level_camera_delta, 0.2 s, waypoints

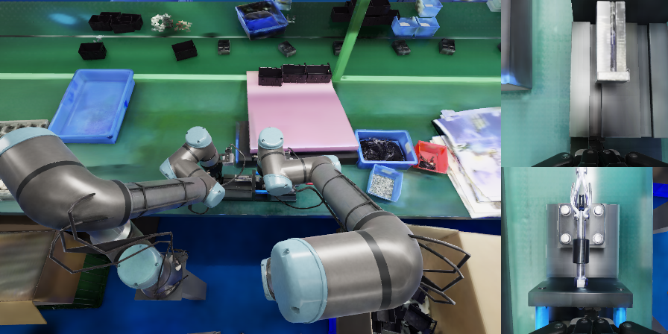R 55 950 456, -1 100 0, -1 0 -100, 0. L -130 997 498, 13 99 -1, -1 0 -100, 0. Camera 1039, 0 87 49, 100 0 0

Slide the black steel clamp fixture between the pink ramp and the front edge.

R507498500500500500500 L507496501500500500501
